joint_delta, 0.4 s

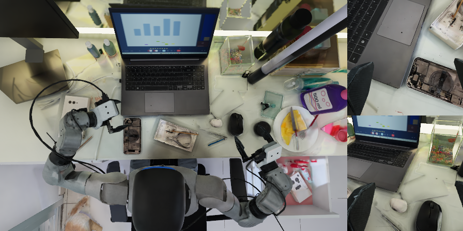R joints 31 -40 -87 -39 63 65 58, 162 -281 187, 88 37 -31, 36 -93 -7, 82. L joints -25 78 12 -30 -46 63 -69, 235 140 125, 22 -70 -68, -93 -35 5, 82. Camera 147 -5 863, 11 -5 -99, -1 -100 5

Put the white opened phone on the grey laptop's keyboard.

L139498068422691437409500
